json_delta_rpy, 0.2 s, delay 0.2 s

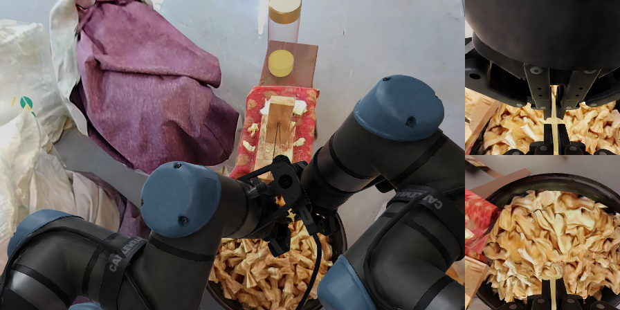R 261 -37 456, -12 22 -97, -87 -50 0, 8. L 245 -10 464, 23 -39 -89, -87 -50 -1, 8. Camera 77 5 1058, 42 14 -90, 17 -98 -8

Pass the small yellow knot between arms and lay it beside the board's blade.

{"right": {"position": {"x": 0.3, "y": 0.5, "z": 0.2}, "rotation": {"roll": 0.1, "pitch": -0.2, "yaw": 0.1}, "grip": 0.36}, "left": {"position": {"x": -0.3, "y": 0.3, "z": 0.3}, "grip": 0.00}}
